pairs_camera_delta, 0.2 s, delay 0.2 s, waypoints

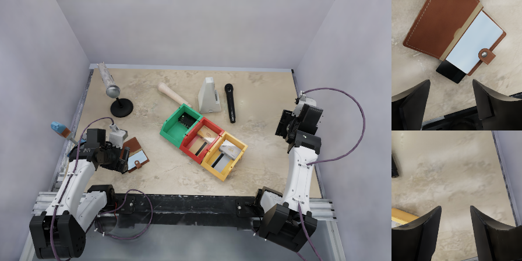R 359 -3 875, 20 -29 94, 96 25 -13, 49. L -328 144 948, 19 10 98, 95 23 -21, 69. Camera 950, 1 -48 -88

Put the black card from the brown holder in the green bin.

R: position x=+0 y=+0 z=+0 rotation rx=+0.0 ry=+0.1 rz=-0.3 grip=-1 | L: position x=-6 y=+4 z=-5 rotation rx=+13.7 ry=+20.5 rz=+27.9 grip=+17
